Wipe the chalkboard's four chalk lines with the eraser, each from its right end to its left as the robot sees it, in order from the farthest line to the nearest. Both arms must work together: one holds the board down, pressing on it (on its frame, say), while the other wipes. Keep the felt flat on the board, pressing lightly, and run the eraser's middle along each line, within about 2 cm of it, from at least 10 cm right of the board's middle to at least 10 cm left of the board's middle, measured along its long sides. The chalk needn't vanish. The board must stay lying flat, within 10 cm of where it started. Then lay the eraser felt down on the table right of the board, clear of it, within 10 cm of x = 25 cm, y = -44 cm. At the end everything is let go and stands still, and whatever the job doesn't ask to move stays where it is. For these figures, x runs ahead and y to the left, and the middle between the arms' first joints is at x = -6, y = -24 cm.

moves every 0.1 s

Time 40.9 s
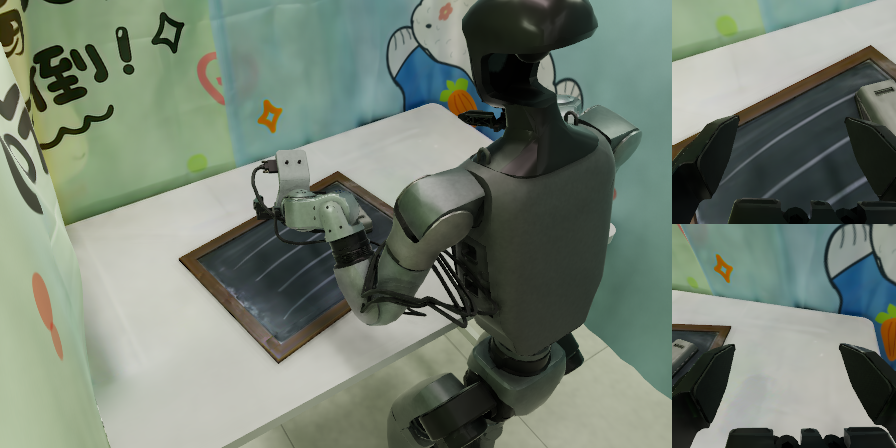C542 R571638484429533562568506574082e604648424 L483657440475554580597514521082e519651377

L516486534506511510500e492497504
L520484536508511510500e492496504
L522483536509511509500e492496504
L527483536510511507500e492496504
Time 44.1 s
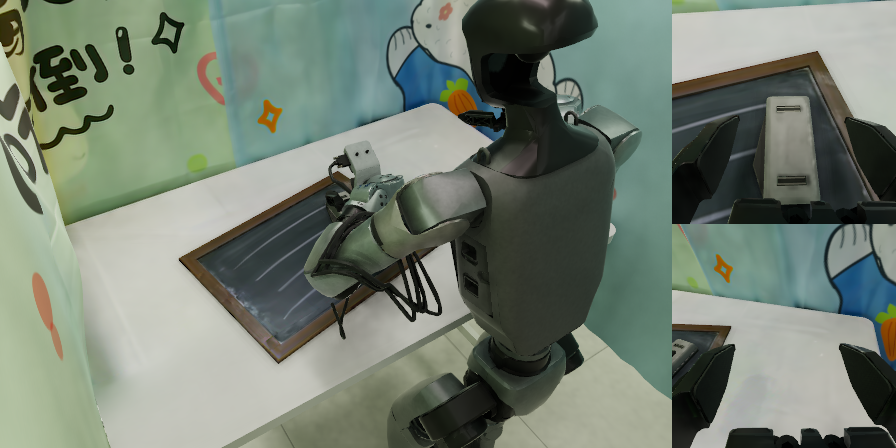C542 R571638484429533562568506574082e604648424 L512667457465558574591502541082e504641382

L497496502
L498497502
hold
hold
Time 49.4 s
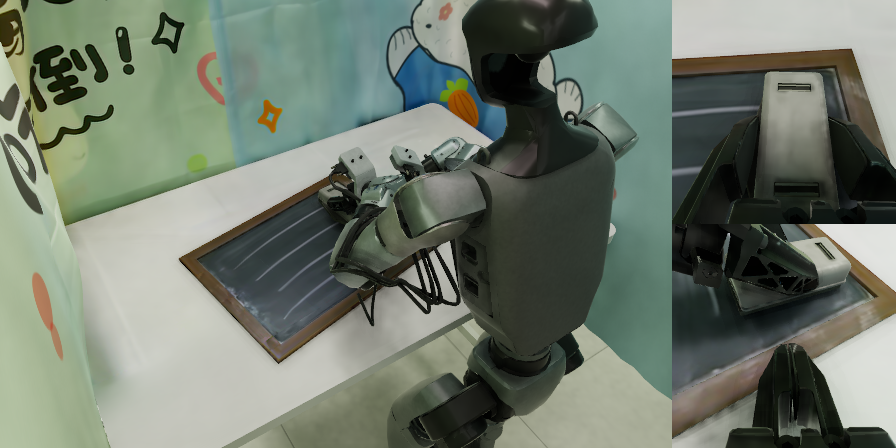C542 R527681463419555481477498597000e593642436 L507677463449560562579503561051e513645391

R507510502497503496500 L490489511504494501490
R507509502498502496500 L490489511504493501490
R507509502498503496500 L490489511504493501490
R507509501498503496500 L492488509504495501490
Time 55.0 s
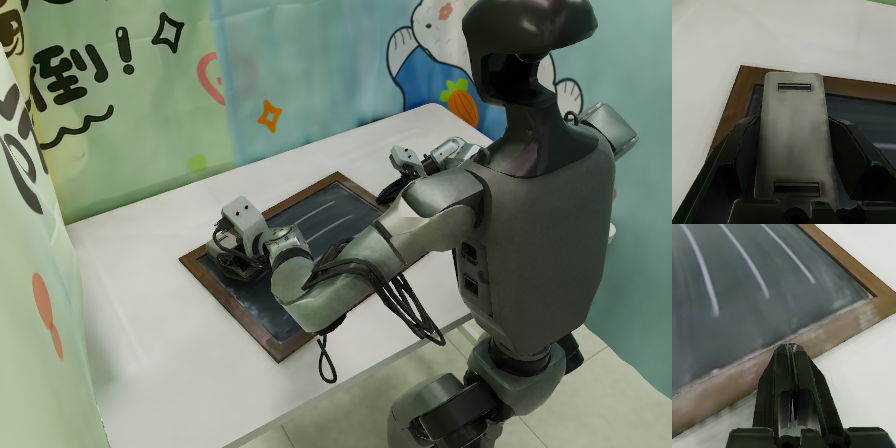C542 R527681463419555482477498597000e592642436 L458675425437557552564501576052e498628358

R508509501498503496500
R508510501498502496500
R508510501498502496500
R508510501497502496500 L507498504500501500490
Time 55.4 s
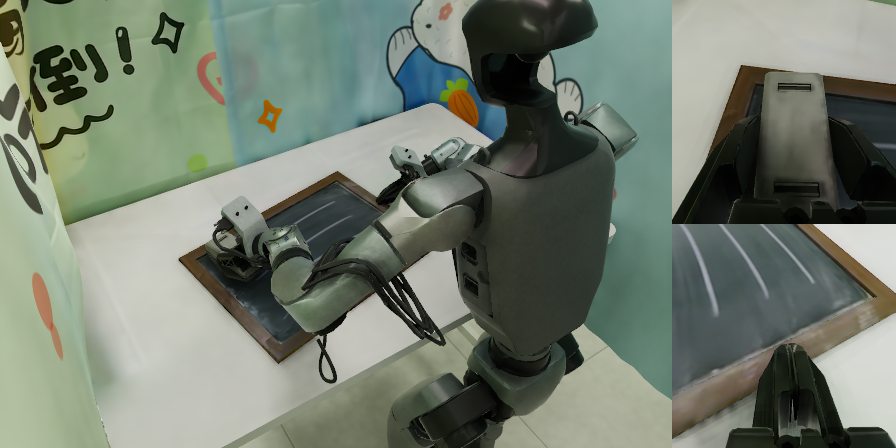C542 R527681463418555482477498597000e593642436 L458675425436557552564502577052e498629358

R507509501497502496500 L514495509500503500490
R507509501497502495500 L525494517500505500490
R507509501497503495500 L532494521500506500490
R508509502498503496500 L535496522500506500490
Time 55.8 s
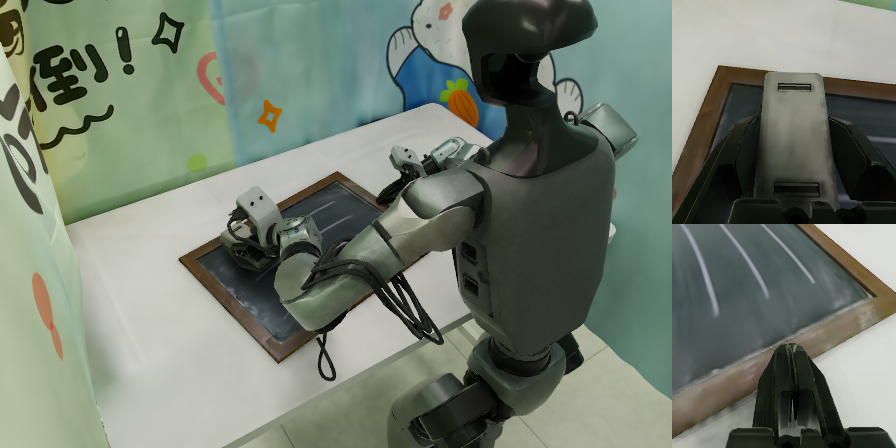C542 R527681463419555482477498597000e592642436 L465673430439557555567501574052e498630360

R508509501498503496500 L536498522500506500490
R508510501498502496500 L536499522500506500490
R508510501498502496500 L536499522500507501490
R508510501497502495500 L536499522499507501490
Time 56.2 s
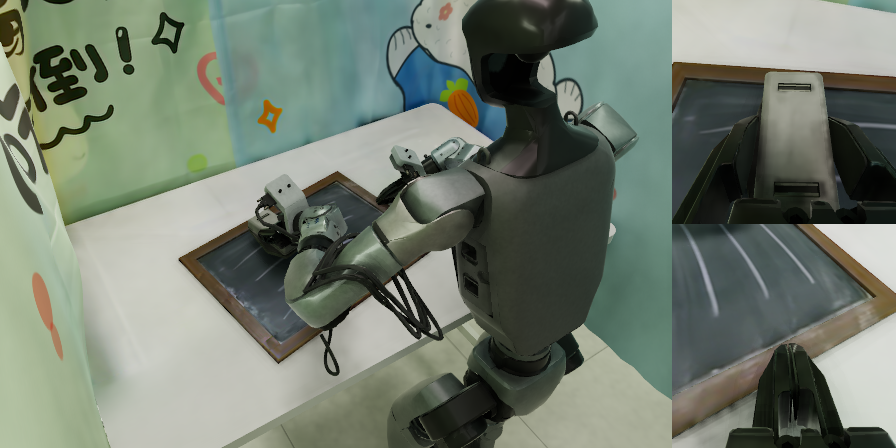C542 R527681463418555482477498597000e593642436 L476673437442558558571500571052e499633363

R507509501497502495500 L537500522499507501490
R507509501497502495500 L537500522499507501490
R507509502498502496500 L537501521500507501490
R507509502498502496500 L536501521500507502490
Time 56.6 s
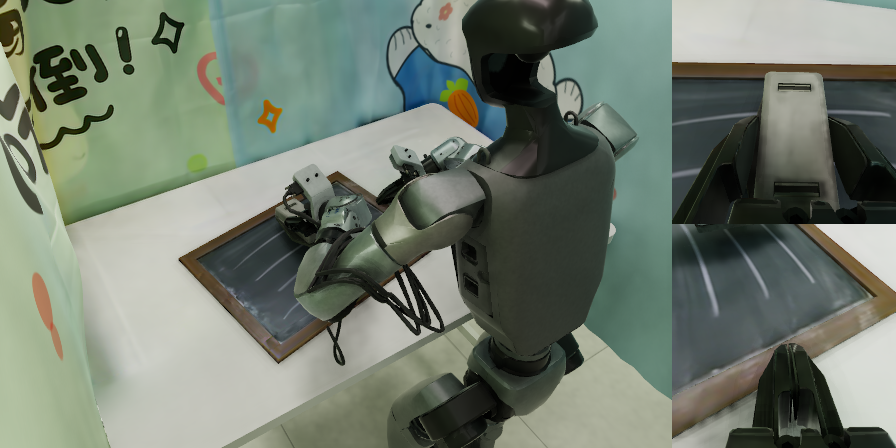C542 R527681463419555481477498597000e592642436 L489673445447558562576500565052e502639371

R507509501498502496500 L536501522500507502490
R507509501498503496500 L536501522500507502490
R507509501498503496500 L535502521499506501490
R508509501498503496500 L536504521499506501490
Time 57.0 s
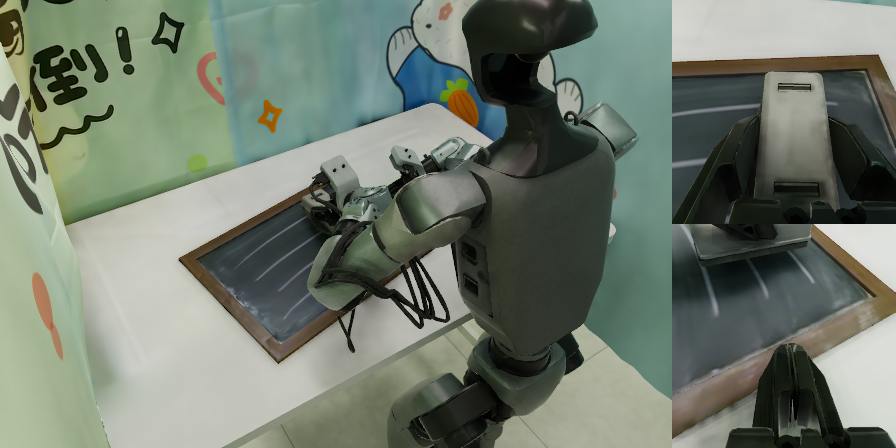C542 R527681463419555482477498597000e593642436 L501673453451558565580500560052e506643379

R508510501498502496500 L536505521500506501490
R508509501497502496500 L530507517500506502490
R508510501497502495500 L524507515500505502490
R507509502497503495500 L515508510500503502490
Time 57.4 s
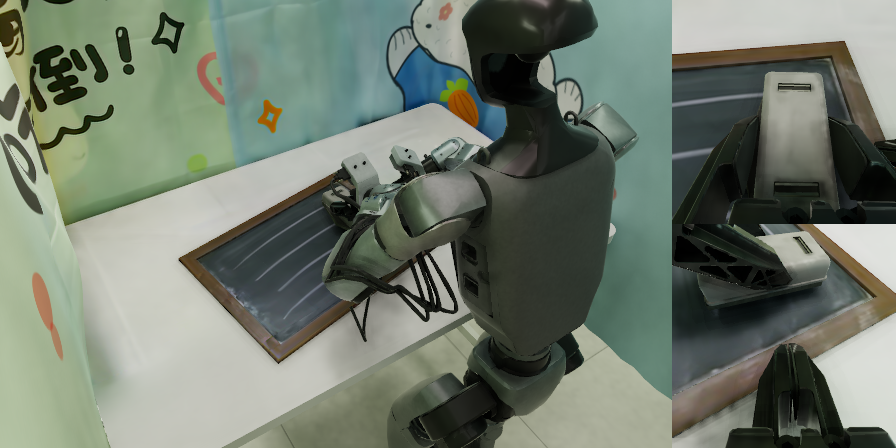C542 R527681463418555482477498597000e593642436 L510676458454558567583501556052e510645384

R507509502498503496500 L509509506
R508509501498503496500 L506510501
R508509501498502496500 L508512499500502499490
R507509501497502496500 L504508496
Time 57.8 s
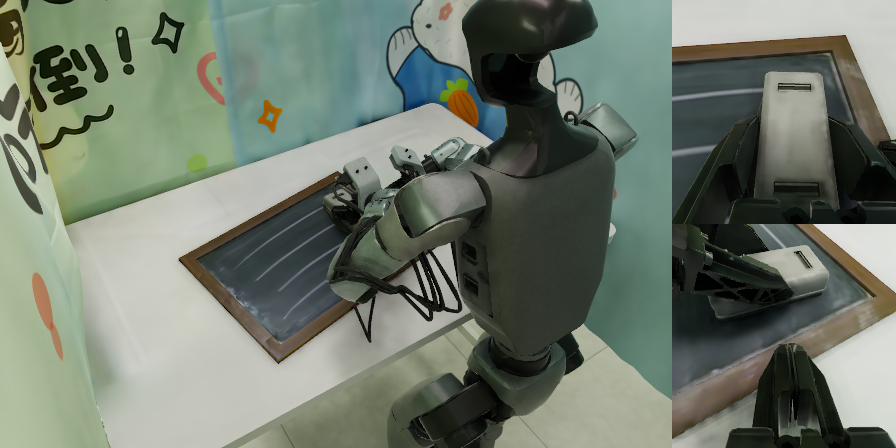C542 R527681463418555482477498597000e593642436 L510679459453557567582501557052e511646384

R507510501497502495500 L500507492
R507509502498502496500 L491507486498500499490
R507509501498502496500 L483506481498497500490
R507509501498502496500 L478506476498495499490
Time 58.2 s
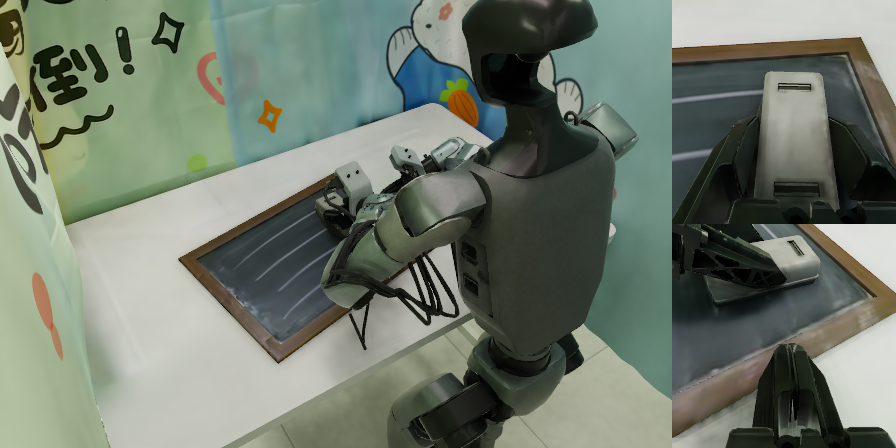C542 R527681463419555482477498597000e593642436 L505679455452556567581500558052e509645380

R508509501497503496500 L477506473498495499490
R508509501497503496500 L477506472498495499490
R508509501497503496500 L478505471498495499490
R508510501497502495500 L478506471497495499490
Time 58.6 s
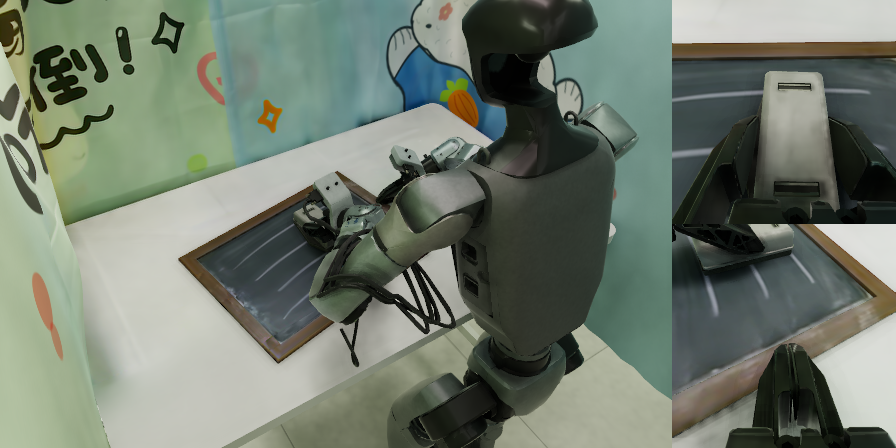C542 R527681463419555482477498597000e593642436 L495679446447556563577501564052e505643372

R508510501498502495500 L479505471498495498490
R508510501498502496500 L479505471498495498490
R507509501498502496500 L479506470498494498490
R508510501498502496500 L478505470498494499490
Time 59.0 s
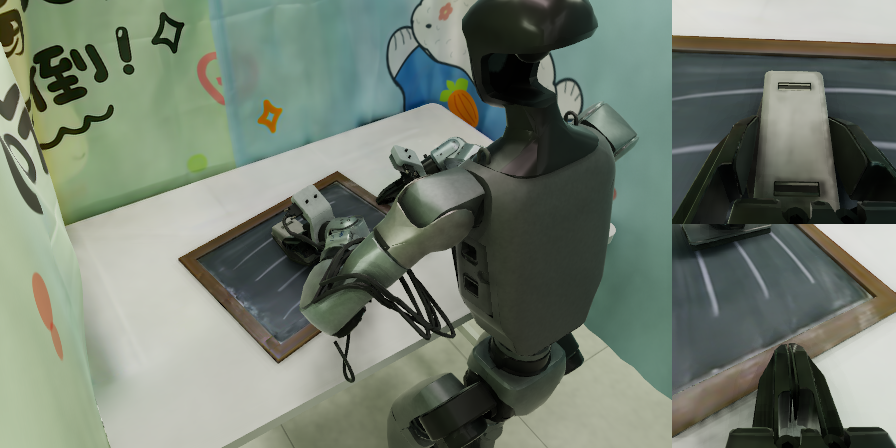C542 R527681463419555482477498597000e593642436 L485679437442556559572501569052e503638364

R508510501497503495500 L479506470498494499490
R508509501498503496500 L478505469498494499490
R508510501497503496500 L478505469498494498490
R508510501498502496500 L477505469498493498490
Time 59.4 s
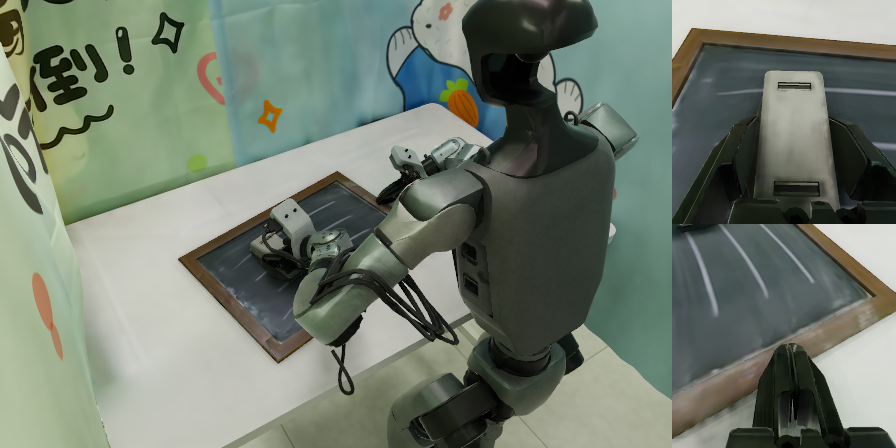C542 R527681463418555482477498597000e593642436 L477679428439557555567501574052e502634358

R508510501497502495500 L479506469498493498490
R507509501497502495500 L486505479499495499490
R507509501497502495500 L488504480499496499490
R507509502498502496500 L489505480499496499490
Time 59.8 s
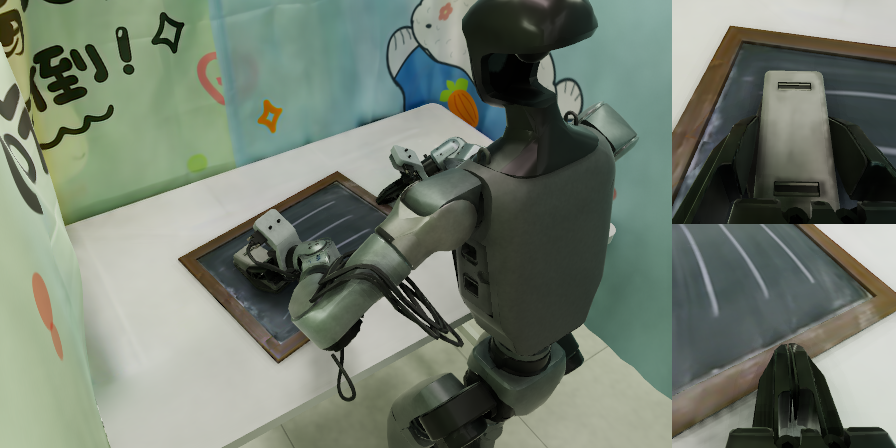C542 R527681463419555482477498597000e592642436 L470679420435557551562501578052e501630353

R507509502498502496500 L491505483498497498490
R507509501498502496500 L494506487
R508509501498503496500 L494506488
R508509501498503496500 L495495491499500500490
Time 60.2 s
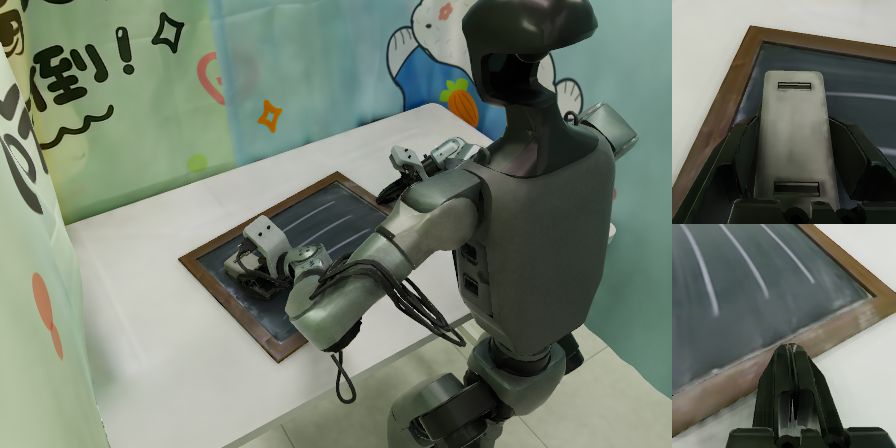C542 R527681463418555482477498597000e592642436 L466679416434557549560501580052e501628351

R508509501498503496500 L495484495
R508510501497502495500 L499485499
R508510501497502495500 L502492502
R508510501497502495500 L503500500
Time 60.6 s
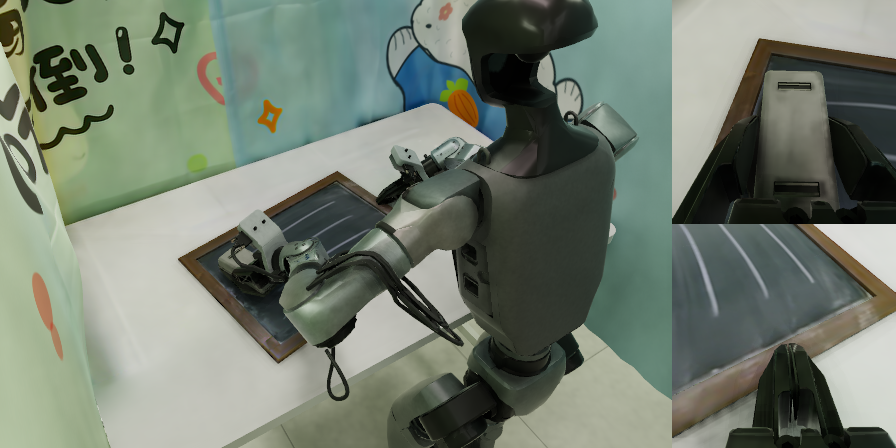C542 R527681463418555482477498597000e593642436 L465675415434557549560501580052e500624351

R507509502498502496500 L502501499
R507509502498502496500 L502501499
R507509501498502496500 L502502499
R507509501498502496500
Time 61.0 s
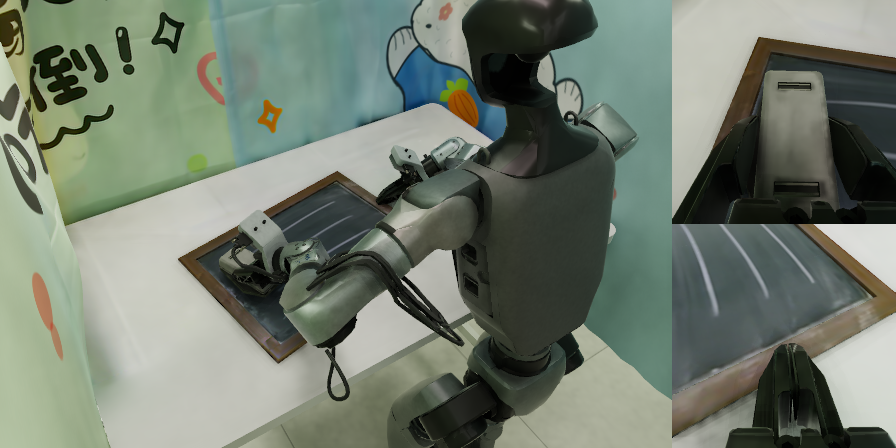C542 R527681463419555482477498597000e592642436 L466675415434557549560501580052e500624350

R508509501498503496500
R508510501497503496500
R508509501497502496500 L508499504500501500490
R508510501497502495500 L514496509500502500490
R507509501497502495500 L524494516501504500490
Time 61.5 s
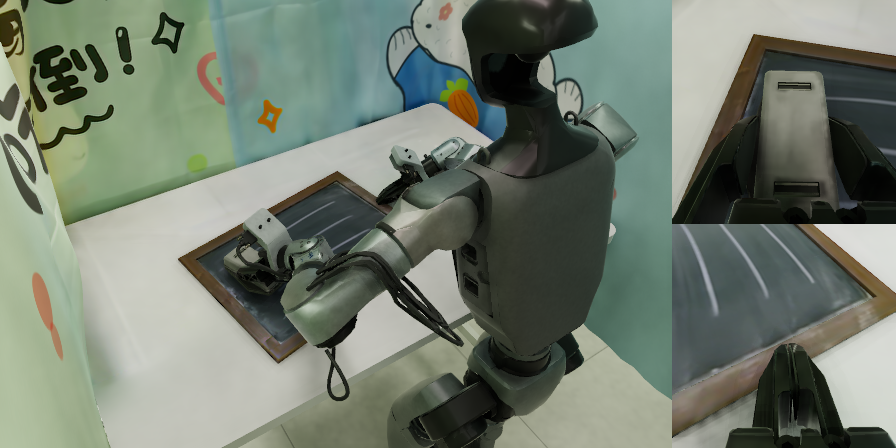C542 R527681463418555482477498597000e593642436 L469674416435558549561501579052e500625351

R507509502498503496500 L530493521501506501490
R507509501498503496500 L534496523500507501490
R508509501498502496500 L535497523500508501490
R508510501497502496500 L535499522499507501490
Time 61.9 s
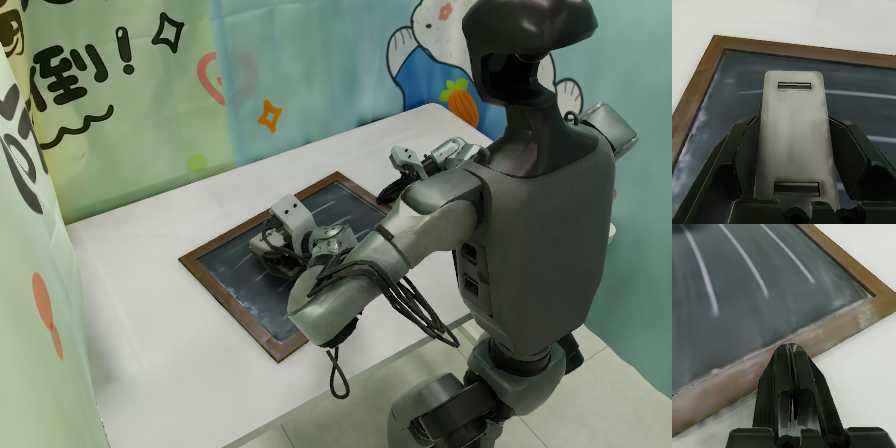C542 R527681463418555482477498597000e593642436 L480673424439557554566500575052e501630354

R508510501497502495500 L536499521499507501490
R507509501498503496500 L535499522499507501490
R507509501498503496500 L535500521499508501490
R508509501498502496500 L536500522500508501490
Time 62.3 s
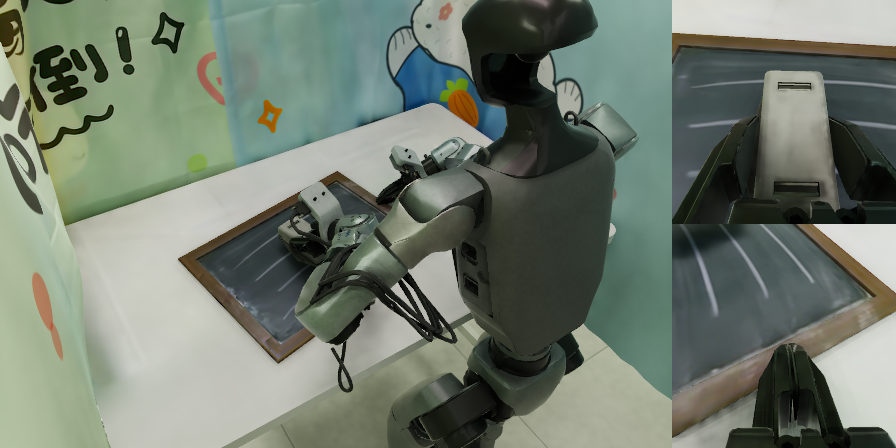C542 R527681463418555482477498597000e593642436 L492672432443558558572500570052e502636361

R508510501497502495500 L536500521500508501490
R508510501497502495500 L536500522500508501490
R507509501498502496500 L535500522500508502490
R507509502498502496500 L536501522500507501490
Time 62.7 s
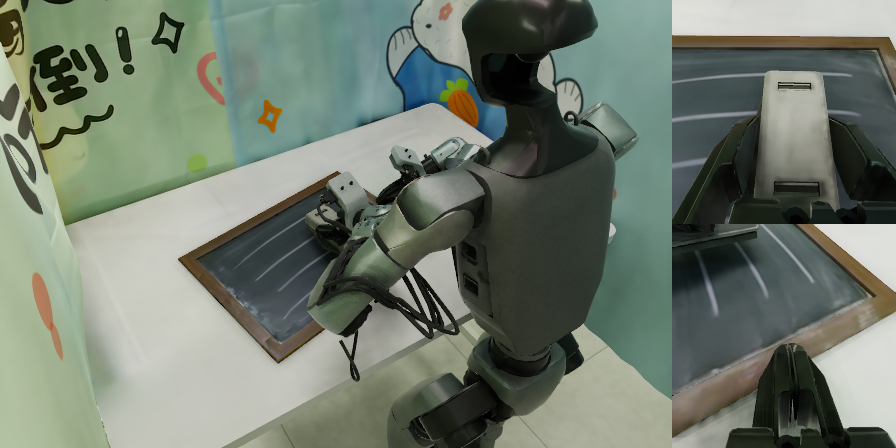C542 R527681463418555482477498597000e593642436 L504672440448557563577500563052e506642368

R507509501498502496500 L534502521499507502490
R507509501497502496500 L534503521499507502490
R507509501497503496500 L535505521499507502490
R508509501497503495500 L530507518500506502490
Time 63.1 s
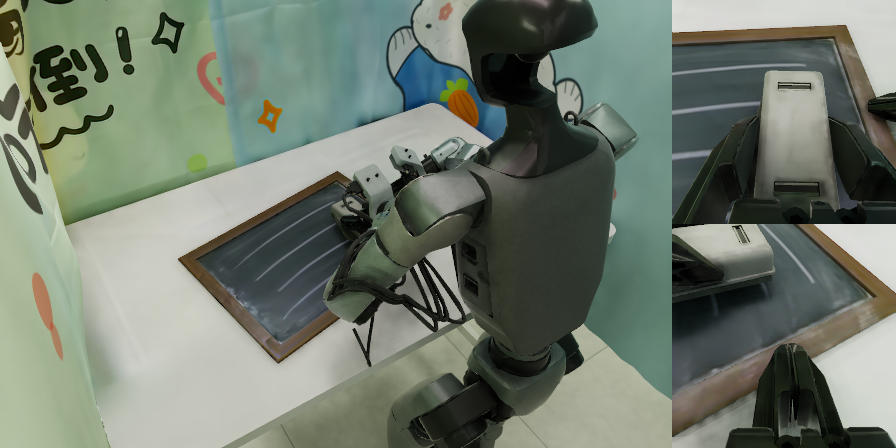C542 R527681463419555482477498597000e592642436 L514674447452558566581500559052e510647376

R507509501498503496500 L524507515500506502490
R508510501498502496500 L514508510501504502490
R508510501498502496500 L508509507501503501490e511506500
R508510501498502496500 L506511502501501500490e510506496
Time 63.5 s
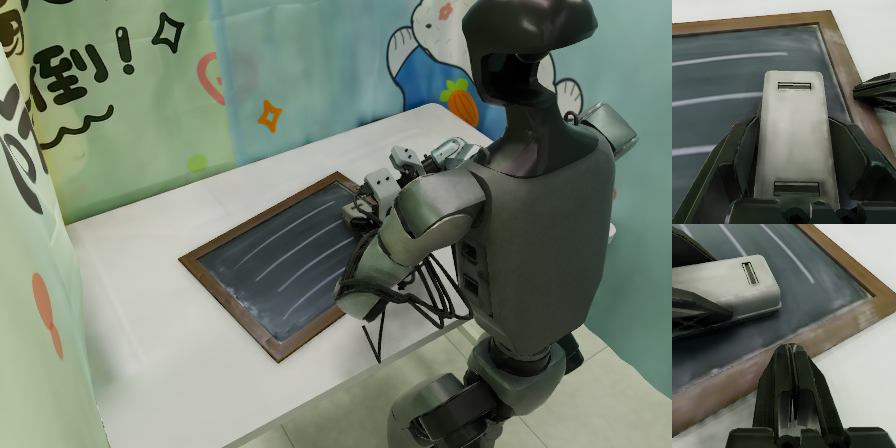C542 R527681463418555482477498597000e593642436 L519678449454558567583502556052e514649378

R508509501497502496500 L505511500500501499490
R507509501497502496500 L501506497
R507509501497502496500 L497505492499501500490
R507509501498503495500 L489505485498499500490
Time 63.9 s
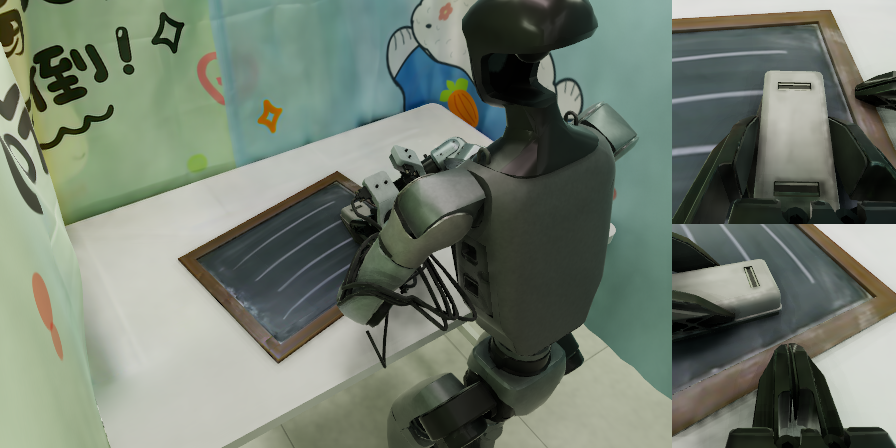C542 R527681463419555482477498597000e592642436 L518679449454557569583500555052e515649376

R508509501498503496500 L481505480498496500490
R508510501497503495500 L477504476498495500490
R508509501498502496500 L476504474498494499490
R508510501497502496500 L475504473498494499490
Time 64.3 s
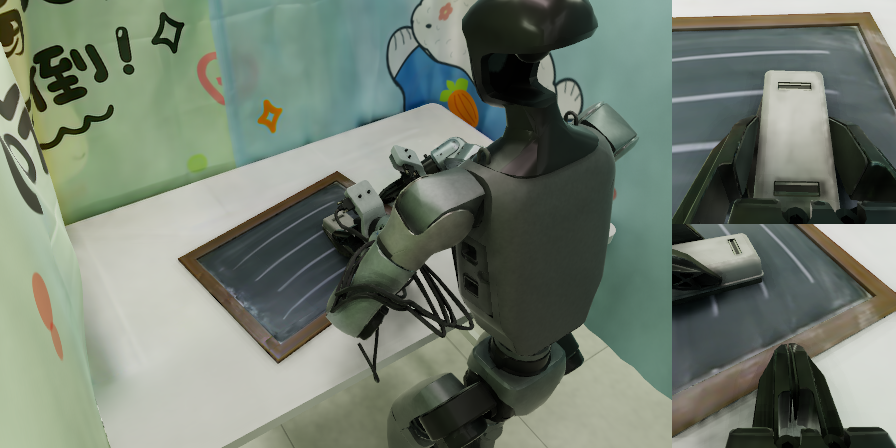C542 R527681463418555482477498597000e593642436 L509679441449556565579501561052e511646368

R508510501498502496500 L475504473498494499490
R508510501498502496500 L474503473498494499490
R507509501497502496500 L475503474498495499490
R508510501497502495500 L476503473499494499490
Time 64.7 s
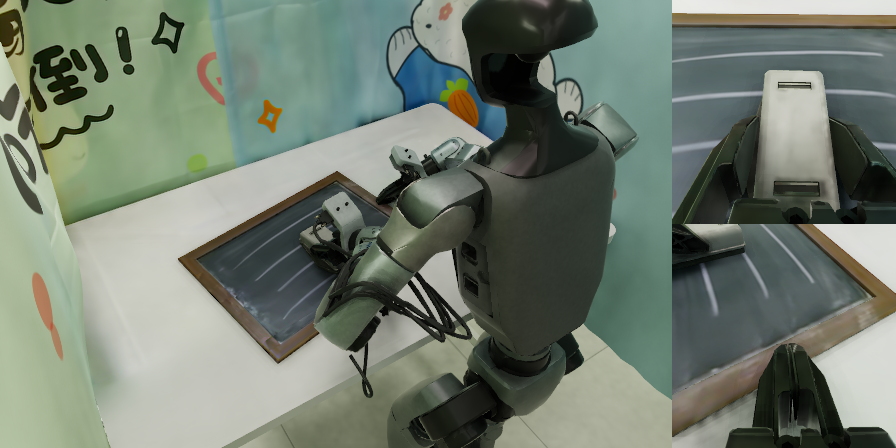C542 R527681463418555482477498597000e593642436 L499679432445557561575501566052e507641360

R508509501497503495500 L476503473499494499490
R508509501497503496500 L476503472499494499490
R508509501498503496500 L476503472499494498490
R508510501498502496500 L477503471499493498490
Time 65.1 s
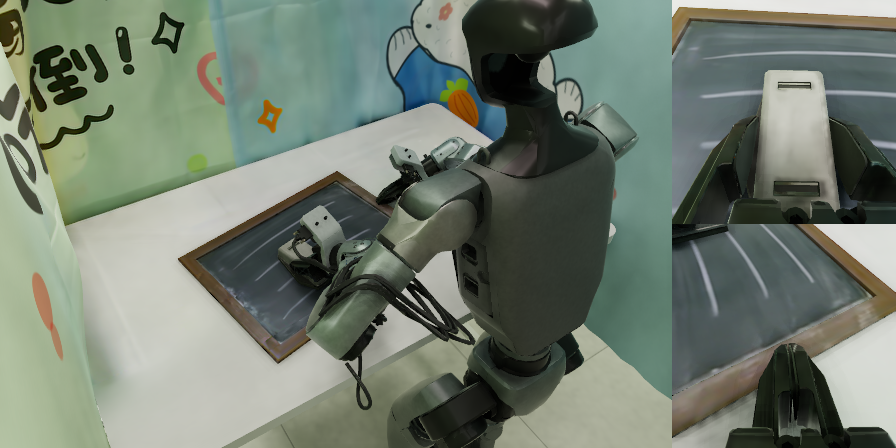C542 R527681463419555482477498597000e592642436 L489679423441557557570501572052e505635353

R508510501498502496500 L477503471499493498490
R508510501497502496500 L477504470499493499490
R507509501497502496500 L477504470499493499490
R507509501497502495500 L485503479499495499490
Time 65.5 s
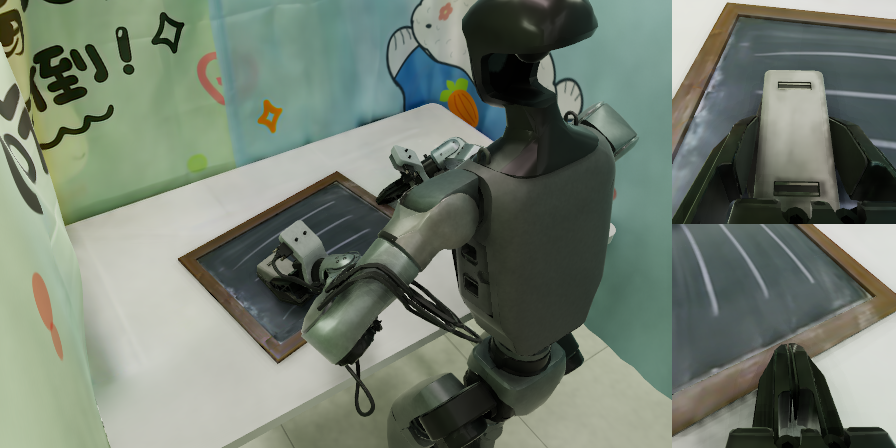C542 R527681463418555482477498597000e593642436 L481679413437557552564501577052e505629347

R508509501497503495500 L487504481499495499490
R508509501498503496500 L488504481499496499490
R508509501498503496500 L490504483499496499490
R508509501498502496500 L492504486
